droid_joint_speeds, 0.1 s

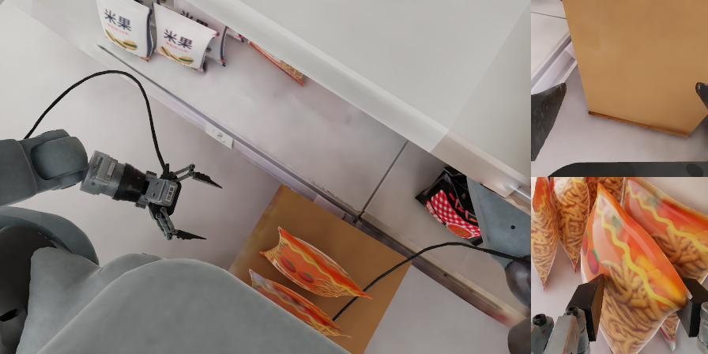R joints -11 71 -48 49 47 0 -31, 633 85 107, 35 80 -49, 92 -40 0, 49. L joints 110 -29 -24 -100 -23 -30 39, 183 184 105, 27 -86 -43, -96 -30 0, 101. Camera 112 21 1080, 18 12 -98, 54 -84 0

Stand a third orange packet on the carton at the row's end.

[0.00, -0.01, 0.00, 0.03, 0.00, -0.02, 0.02, 0.55, 0.00, 0.00, 0.00, 0.00, 0.00, 0.00, 0.00, 0.00]
